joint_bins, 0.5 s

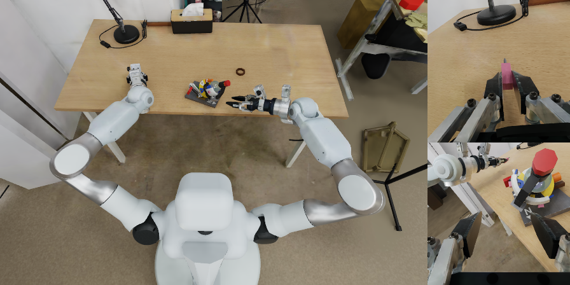R joints -70 -46 42 100 140 -20 -49, 487 -98 110, 35 90 -26, 80 -43 -41, 60. L joints 97 48 -68 -91 -140 11 -47, 721 363 47, 87 32 -37, 29 -95 -12, 11. Camera -131 -18 877, 48 -1 -88, 0 -100 1

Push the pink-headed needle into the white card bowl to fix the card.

128 128 128 128 128 128 128 154 113 121 123 101 138 140 127 0
